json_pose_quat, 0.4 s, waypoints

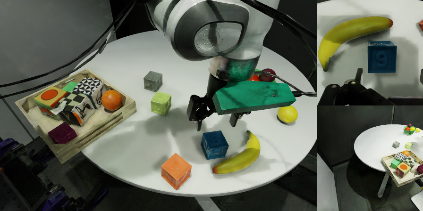R 546 -314 100, -2 -1 -100, -71 70 1, 87. Camera 202 -407 492, 57 45 -69, 60 -80 -3
{"arm": {"position": [0.546, -0.314, 0.100], "rotation": [0.012, 0.384, -0.923, -0.002], "gripper": 0.087}}

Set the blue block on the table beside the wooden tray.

{"arm": {"position": [0.557, -0.326, 0.091], "rotation": [-0.002, 0.394, -0.919, -0.001]}}
